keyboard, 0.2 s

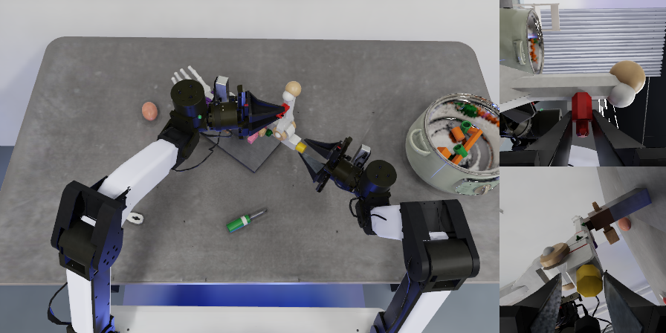R 147 779 420, -78 3 63, -28 88 -38, 34. L 73 649 431, 100 -1 8, -1 -100 -1, 16. Camera 928, 2 90 43, 100 -2 0

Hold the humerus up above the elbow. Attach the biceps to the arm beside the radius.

R> d15 s8 i1 l2 z2 L> x16
